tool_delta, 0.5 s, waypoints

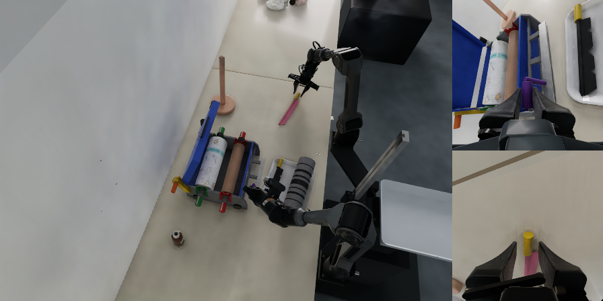R 381 1204 1134, -19 97 -17, 86 8 -50, 33. L 107 1110 527, -34 60 72, 75 64 -19, 16. Camera 1234, 0 84 54, 100 0 0

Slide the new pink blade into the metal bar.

R496500516500498501497 L500500500500500500493
